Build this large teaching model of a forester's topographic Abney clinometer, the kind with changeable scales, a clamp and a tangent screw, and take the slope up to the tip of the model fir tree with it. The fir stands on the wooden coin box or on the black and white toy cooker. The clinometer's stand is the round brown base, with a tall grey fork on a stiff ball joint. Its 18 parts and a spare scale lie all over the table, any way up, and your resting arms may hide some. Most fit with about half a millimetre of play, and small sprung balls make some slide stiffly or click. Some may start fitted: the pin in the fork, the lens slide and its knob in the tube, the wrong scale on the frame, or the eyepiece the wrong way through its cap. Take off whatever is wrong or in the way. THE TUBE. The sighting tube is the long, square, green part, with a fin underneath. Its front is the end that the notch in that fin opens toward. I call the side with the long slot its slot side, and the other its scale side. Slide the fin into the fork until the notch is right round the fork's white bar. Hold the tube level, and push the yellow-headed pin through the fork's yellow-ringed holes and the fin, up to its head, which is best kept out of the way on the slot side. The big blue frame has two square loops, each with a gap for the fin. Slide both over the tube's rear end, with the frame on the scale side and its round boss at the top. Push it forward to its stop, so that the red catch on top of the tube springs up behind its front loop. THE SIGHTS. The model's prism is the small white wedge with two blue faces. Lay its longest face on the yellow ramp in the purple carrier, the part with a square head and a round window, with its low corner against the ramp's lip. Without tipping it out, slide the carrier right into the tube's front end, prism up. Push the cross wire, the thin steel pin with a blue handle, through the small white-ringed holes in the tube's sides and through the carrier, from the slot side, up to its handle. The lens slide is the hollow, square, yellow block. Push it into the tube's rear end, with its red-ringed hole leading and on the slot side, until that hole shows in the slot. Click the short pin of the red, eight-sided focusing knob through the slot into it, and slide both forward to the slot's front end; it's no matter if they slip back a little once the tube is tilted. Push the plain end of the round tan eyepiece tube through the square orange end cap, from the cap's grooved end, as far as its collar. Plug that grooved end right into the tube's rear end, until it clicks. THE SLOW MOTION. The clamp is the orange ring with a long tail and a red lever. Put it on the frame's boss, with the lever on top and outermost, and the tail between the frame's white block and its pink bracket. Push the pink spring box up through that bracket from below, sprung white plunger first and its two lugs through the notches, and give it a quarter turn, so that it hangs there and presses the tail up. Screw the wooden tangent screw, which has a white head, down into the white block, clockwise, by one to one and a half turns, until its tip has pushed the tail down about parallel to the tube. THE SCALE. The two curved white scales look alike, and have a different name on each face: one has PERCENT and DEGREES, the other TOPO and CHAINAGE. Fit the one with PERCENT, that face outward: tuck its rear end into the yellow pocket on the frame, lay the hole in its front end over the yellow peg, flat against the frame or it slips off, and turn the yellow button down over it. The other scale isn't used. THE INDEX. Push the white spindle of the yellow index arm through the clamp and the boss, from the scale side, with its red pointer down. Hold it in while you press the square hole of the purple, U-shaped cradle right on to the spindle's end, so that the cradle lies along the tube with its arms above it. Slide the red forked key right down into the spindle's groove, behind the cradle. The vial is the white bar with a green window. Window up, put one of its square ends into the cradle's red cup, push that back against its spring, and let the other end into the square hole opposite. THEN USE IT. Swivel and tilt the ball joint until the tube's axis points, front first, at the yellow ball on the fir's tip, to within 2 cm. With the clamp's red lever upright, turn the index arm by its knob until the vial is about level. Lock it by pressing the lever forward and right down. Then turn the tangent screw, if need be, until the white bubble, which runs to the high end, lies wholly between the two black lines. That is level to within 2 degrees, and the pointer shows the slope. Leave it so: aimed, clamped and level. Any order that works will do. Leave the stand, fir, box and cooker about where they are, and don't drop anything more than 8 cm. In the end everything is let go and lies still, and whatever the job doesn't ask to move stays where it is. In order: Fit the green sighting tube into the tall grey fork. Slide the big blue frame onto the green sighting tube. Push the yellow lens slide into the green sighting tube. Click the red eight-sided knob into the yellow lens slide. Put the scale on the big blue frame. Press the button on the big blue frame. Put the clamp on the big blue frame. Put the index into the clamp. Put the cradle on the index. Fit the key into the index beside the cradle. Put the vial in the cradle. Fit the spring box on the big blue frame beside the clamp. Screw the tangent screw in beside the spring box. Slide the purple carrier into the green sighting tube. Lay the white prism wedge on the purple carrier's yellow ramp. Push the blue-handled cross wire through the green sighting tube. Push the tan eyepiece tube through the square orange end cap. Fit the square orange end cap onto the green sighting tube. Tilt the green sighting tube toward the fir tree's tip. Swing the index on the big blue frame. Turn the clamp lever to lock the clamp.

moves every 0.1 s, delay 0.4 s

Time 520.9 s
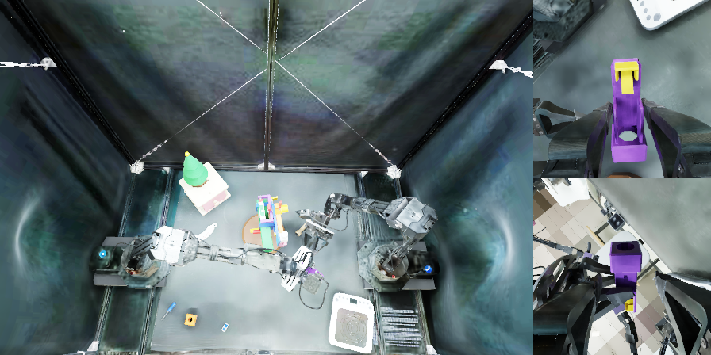C564 R543780308453539421563577500050 L547779296563578501453539421027

R493505489
R494505490
R495506492
R495506493
R496505493
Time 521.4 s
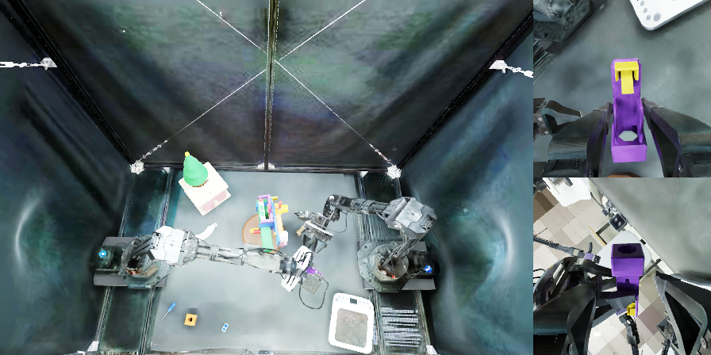C564 R542780306452538421563577499050 L547779296563578501453539420027

R496504494
R496504493
R497503495
R497503495
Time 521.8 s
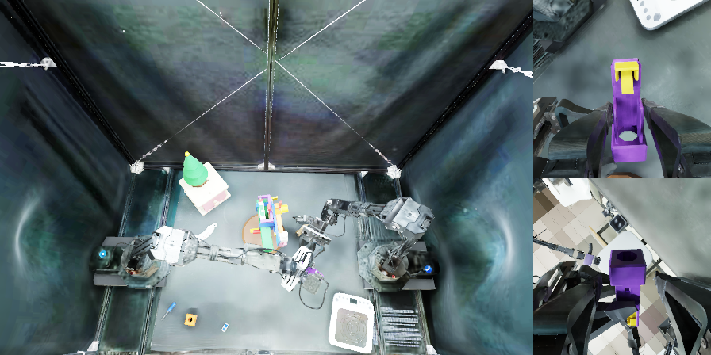C564 R540782303452538421563577499050 L547779296563578501453539420027

R497503495
R498503496
R499502498
hold
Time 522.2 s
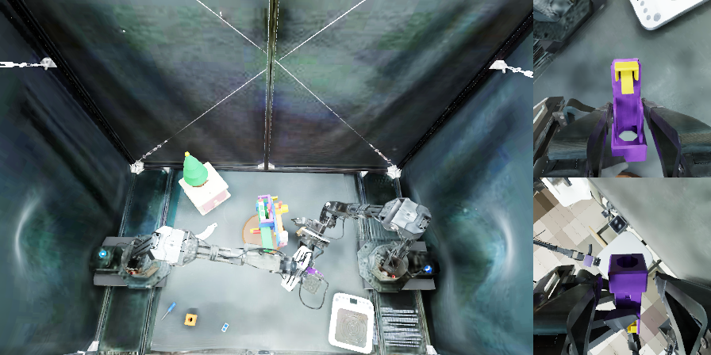C564 R539783301452538421563577498050 L547779296563578501453539420027

hold
R500501500501499499495
R500500499501499499495
hold
